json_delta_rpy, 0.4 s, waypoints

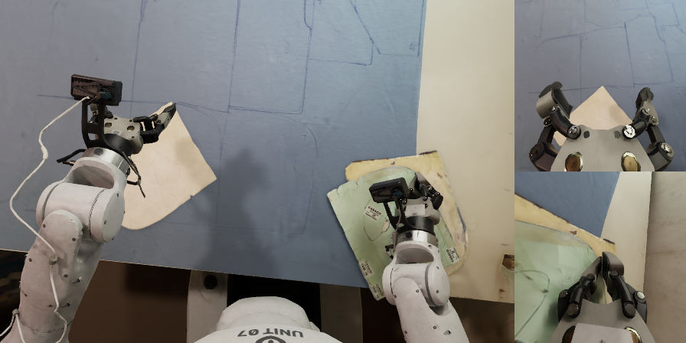R 320 -325 17, 84 -22 -49, 20 -72 67, 0. L 456 248 182, 80 -12 -59, -14 -99 0, 120. Camera 300 -2 865, 4 4 -100, 0 -100 -4

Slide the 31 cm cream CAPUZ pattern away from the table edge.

{"right": {"position": {"x": -24.3, "y": 18.4, "z": -6.6}, "rotation": {"roll": 0.5, "pitch": 1.4, "yaw": 0.3}}}
